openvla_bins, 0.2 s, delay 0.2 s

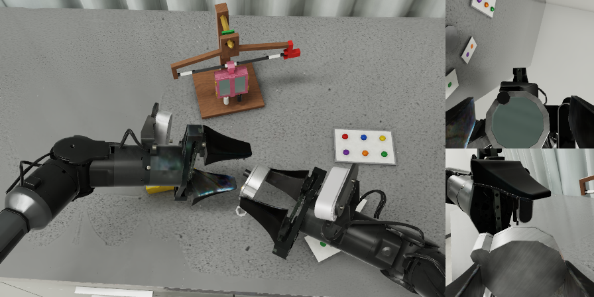R 56 60 595, -88 -38 29, 47 -62 63, 58. L 11 26 600, 97 3 23, 20 -63 -75, 75. Camera 715, -4 -47 -88

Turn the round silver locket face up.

128 128 128 128 128 128 43 136 133 127 128 128 128 189
